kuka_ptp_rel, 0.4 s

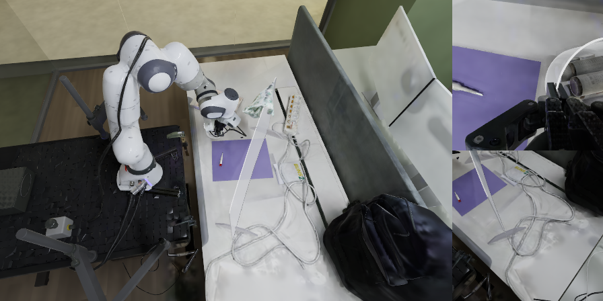R joints 11 15 11 -144 19 150 2, 375 186 83, -21 13 -97, -4 99 14, 5. Camera 290 -609 1185, 9 52 -85, 98 -17 0

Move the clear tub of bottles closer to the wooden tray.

PTP_REL {A1 -0.16, A2 1.74, A3 0.14, A4 0.35, A5 0.05, A6 1.28, A7 -0.66}
GRIP(0.0)
